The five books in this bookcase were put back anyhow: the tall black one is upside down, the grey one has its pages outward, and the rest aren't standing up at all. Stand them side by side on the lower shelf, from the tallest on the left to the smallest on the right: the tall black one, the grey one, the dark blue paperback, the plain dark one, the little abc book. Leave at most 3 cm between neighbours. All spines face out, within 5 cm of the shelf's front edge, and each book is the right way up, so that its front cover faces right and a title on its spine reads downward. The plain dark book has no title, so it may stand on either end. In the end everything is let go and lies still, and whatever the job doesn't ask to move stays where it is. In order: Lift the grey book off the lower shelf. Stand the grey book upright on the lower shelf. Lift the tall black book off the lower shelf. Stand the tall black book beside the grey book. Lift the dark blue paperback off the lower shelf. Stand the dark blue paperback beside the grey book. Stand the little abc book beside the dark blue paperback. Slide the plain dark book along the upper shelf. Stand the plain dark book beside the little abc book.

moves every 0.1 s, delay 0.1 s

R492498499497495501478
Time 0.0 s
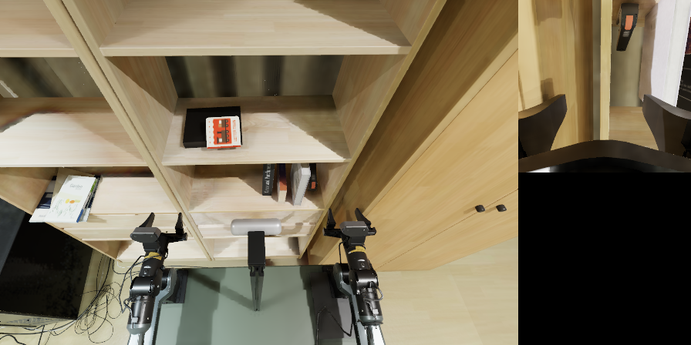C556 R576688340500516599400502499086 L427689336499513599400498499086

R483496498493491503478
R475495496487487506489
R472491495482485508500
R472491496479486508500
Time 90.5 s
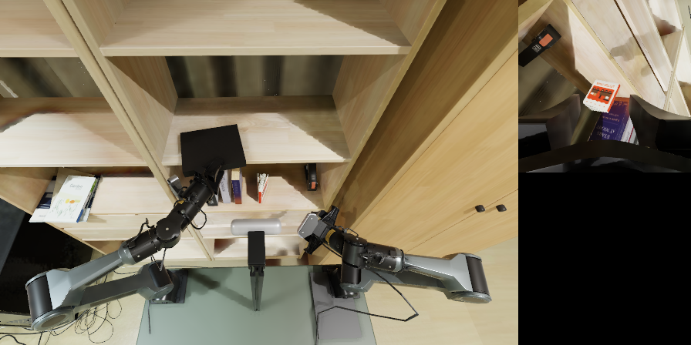C556 R546692331470571564444541428055 L476642353546502589495600500038

L494499501499498497486
L495501501499498499488
L495500501500498500488
L496500501500498500488
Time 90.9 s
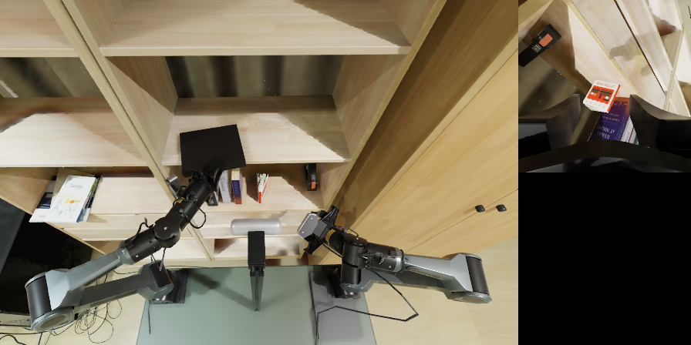C556 R546692331470571564444541428055 L476641353545502589499600499027

L497500501
L498500501
hold
hold
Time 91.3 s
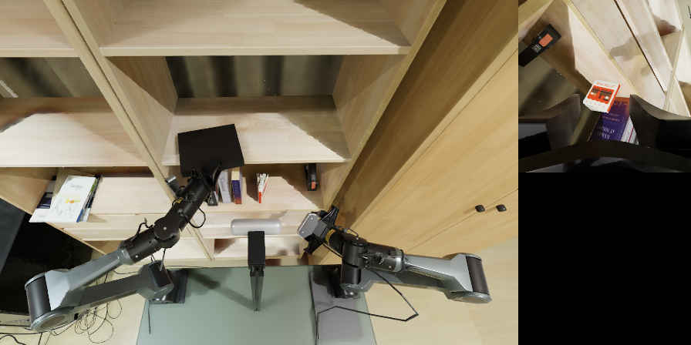C556 R546692331470571564444541428055 L475641354544502590499600498027

hold
L503488495503502500490
L506476490506504500490
L511473480508507502490
L515472471510510502490
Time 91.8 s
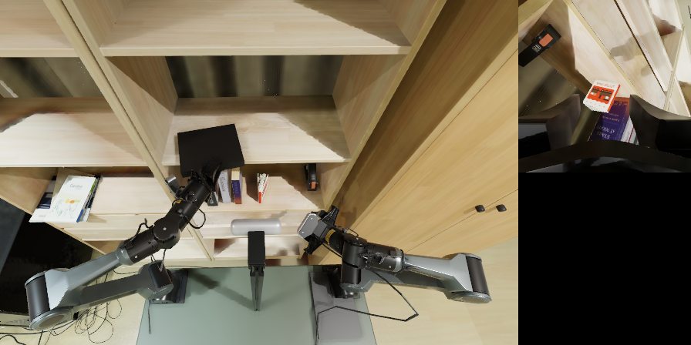C556 R546692331470571564444541428055 L476639352545501589498600500027

L518480467514514505490
L521488466517517507490
L524496466518520510490
L529501465518523512490
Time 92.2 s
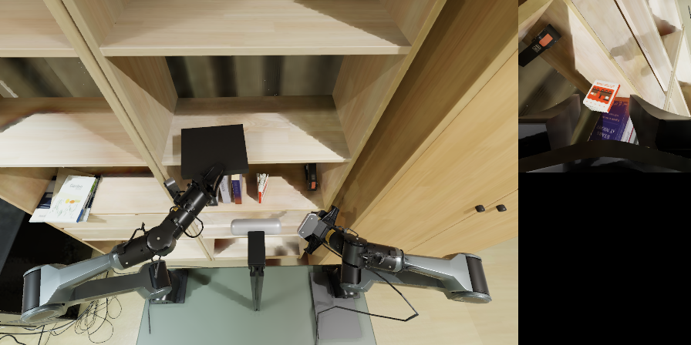C556 R546692331470571564444541428055 L479635344555492583494599514027

L529505464516524514490
L524507466515522515490
L519510470512518517490
L516513474509515517490
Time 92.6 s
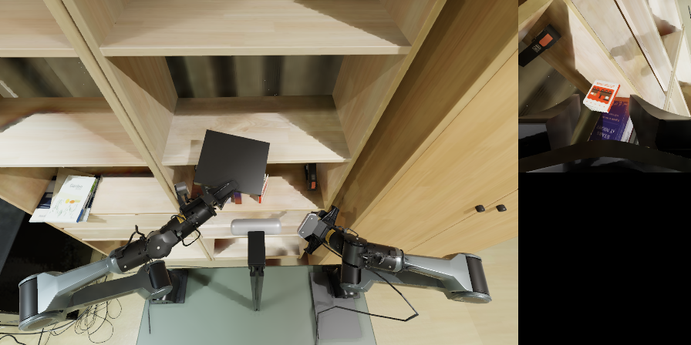C556 R546692331470571564444541428055 L489638332577492563483593533027

L514517476507513519490
L512519477506512520490
L510522479505511522490
L509522480505510523490
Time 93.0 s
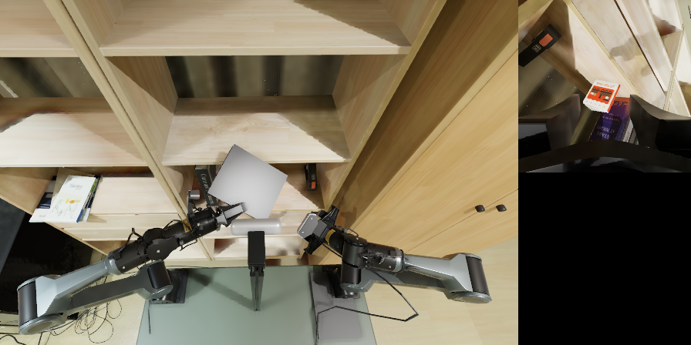C556 R546692331470571564444541428055 L495650322588512547465583544027

L508524486504506523490
L506513494502501514490
L507515497502499514490
L508519503502497516490
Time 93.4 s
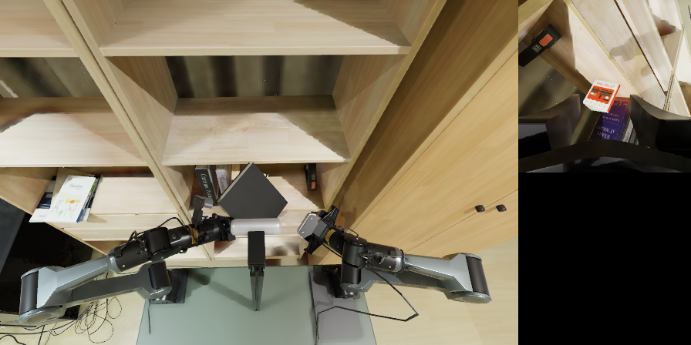C556 R546692331470571564444541428055 L494663318583539541444566551027

L509528507502495521490
L506534515503489524490
L503538519504486525490
L500537522507482523490
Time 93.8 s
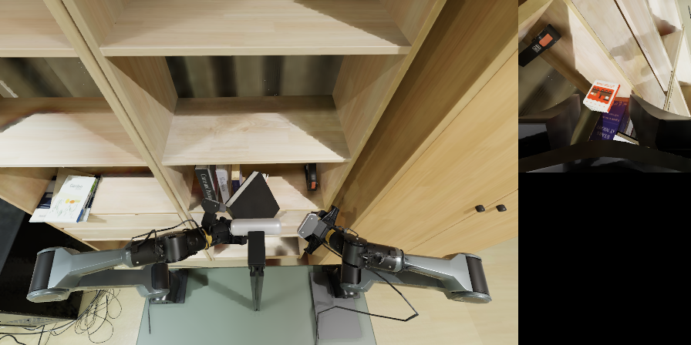C556 R546692331470571564444541428055 L494676321564560548424544547027

L498538524509480523490
L496533522511479520490
L493529522512479519490
L491521519513482515490
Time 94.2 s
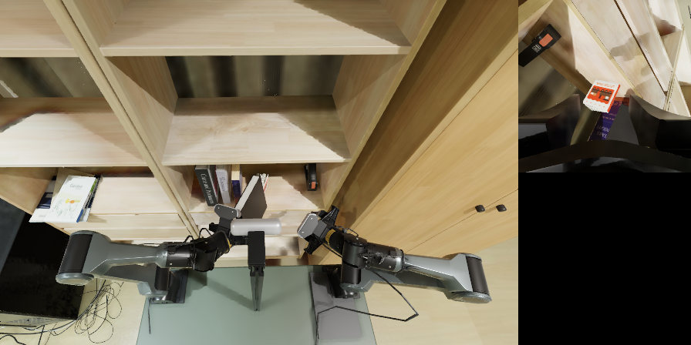C556 R546692331470571564444541428055 L494691327536570562408517535027

L489515517513483513490
L488507515511486509490
L488501513510488506490
L489495511509491503490
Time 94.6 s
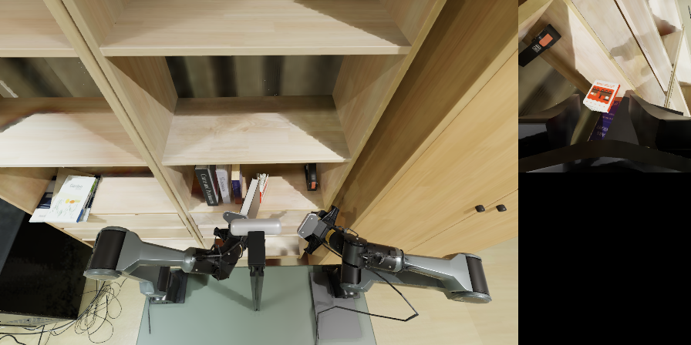C556 R546692331470571564444541428055 L493700329519568570403501524027

L490491510508493502490
L489488510507494502490
L488488510506494502490
L488488510506494502490
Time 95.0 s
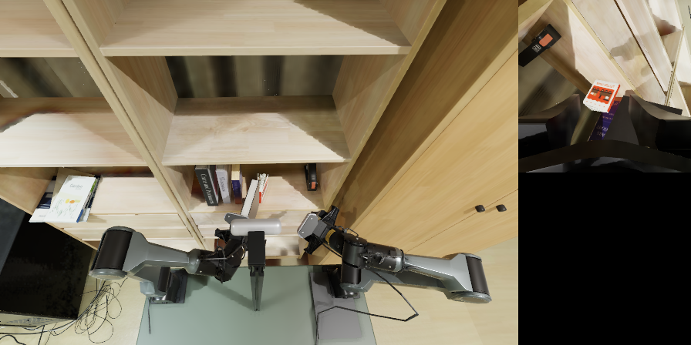C556 R546692331470571564444541428055 L493701329517568572403500523027

L488488510506494502490
L489490509506495502490
L491492507505496501490
L494494504503497500490
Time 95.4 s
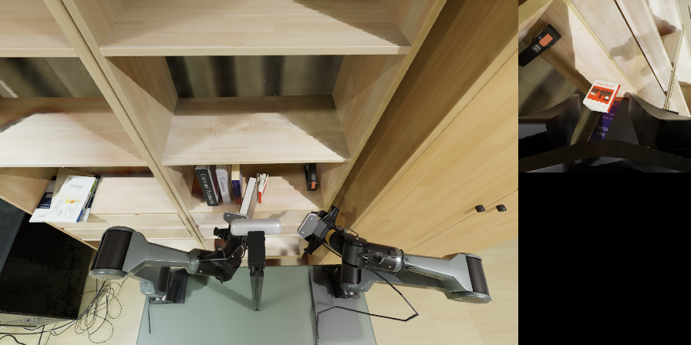C556 R546692331470571564444541428055 L492699331514565575402498520027

L496497502
L498498501
hold
hold
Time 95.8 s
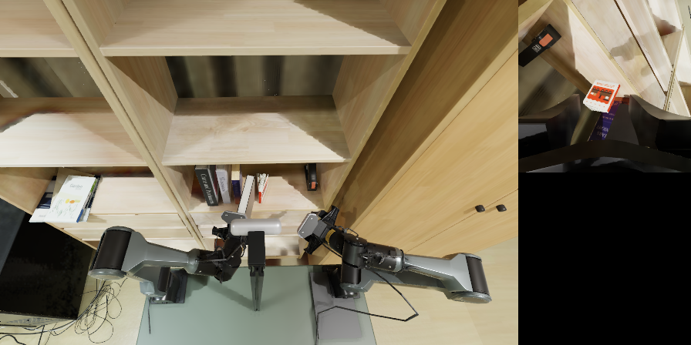C556 R546692331470571564444541428055 L491698332512564576402498518027

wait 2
L503500508500498500490
L506500516500497500490
L508500525500495500490
L509501529500495500490
L510502530499496500490
L510501531499497499490
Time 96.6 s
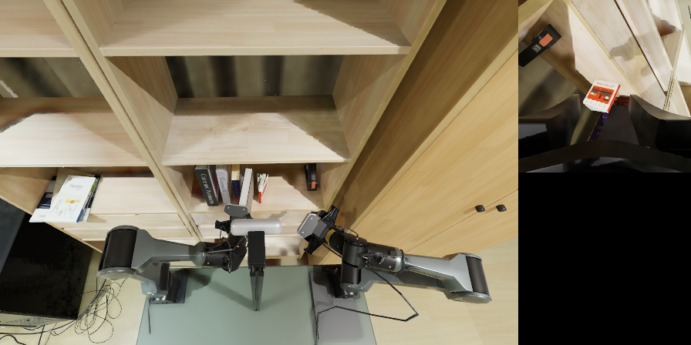C556 R546692331470571564444541428055 L492697339507563577401499510027

L510501531499497499490
L510500531500497499490
L510500531500498498490
L510500532500498498490
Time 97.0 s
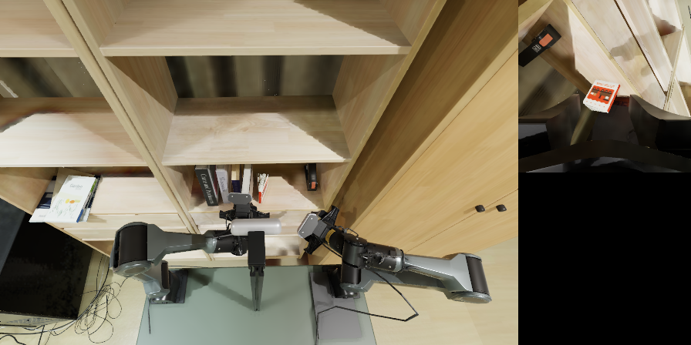C556 R546692331470571564444541428055 L493697350503563578400499504027

L510500532500498497490
L509501532500498497490
L508502530500498497490
L508503529500499497490
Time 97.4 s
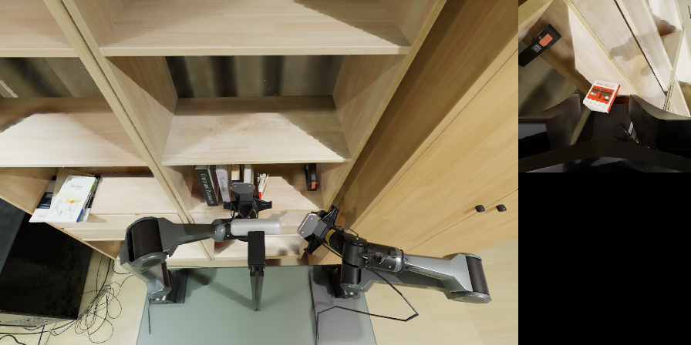C556 R546692331470571564444541428055 L495698360499563578400501498027

L506506525500499497490
L504508522500499497490
L503510515500500497490
L503511509500500496490
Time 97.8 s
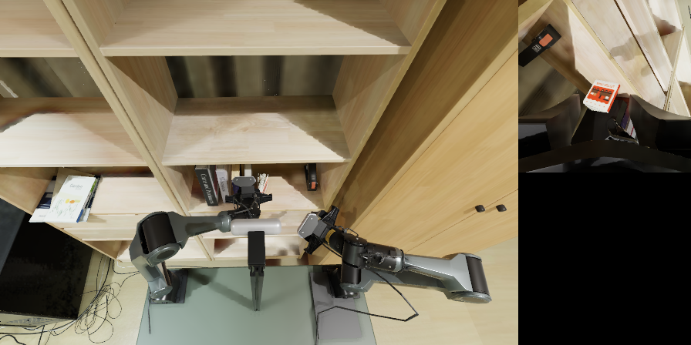C556 R546692331470571564444541428055 L495702368496562578400500495027

L504510505500501496490
L502511502499501497490
L500512501499500498505
L499512500
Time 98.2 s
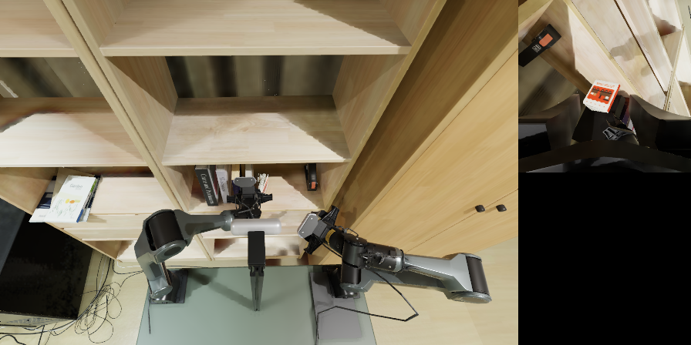C556 R546692331470571564444541428055 L496706369497562578400501496027

L499507500499499498514
L499502500
L499500500499500498496
L499500499499500497489
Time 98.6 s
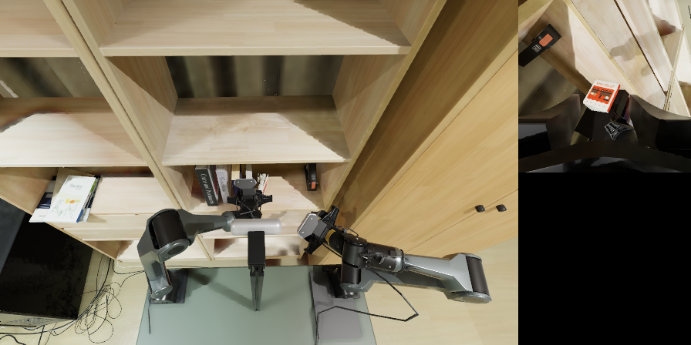C556 R546692331470571564444541428055 L496708370497562579400501496037

L498500499499499497494
L498501499498499498500
L499501498
L499500498
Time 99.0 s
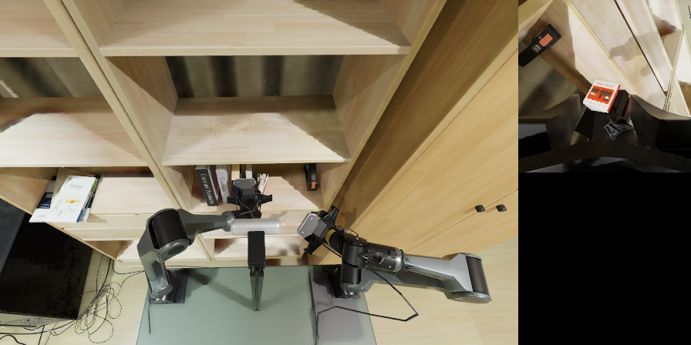C556 R546692331470571564444541428055 L495708370497561579400502495028

L499504499499500500509
L498509500499501502509
L498508500499501502505
L499506500
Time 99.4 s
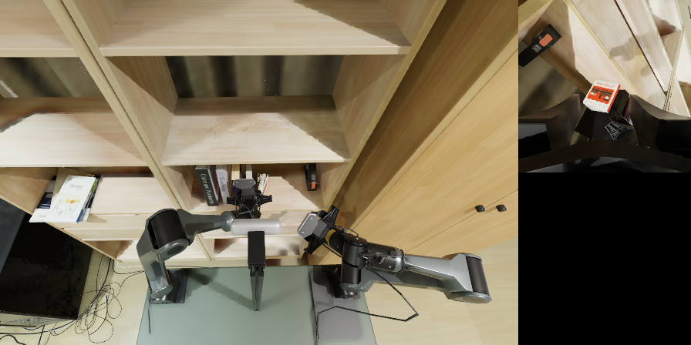C556 R546692331470571564444541428055 L495709369498563578400502496037

L500504500
L500504500
L500504501
L500503501
hold
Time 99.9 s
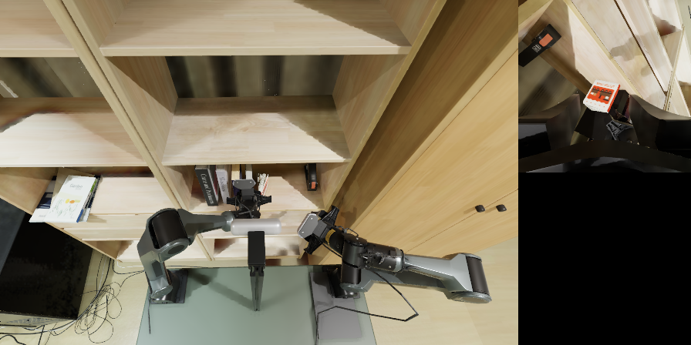C556 R546692331470571564444541428055 L495710370498563578400501496037

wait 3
L500498492
L500497483499500501500
L500495472
L499490465499500502500
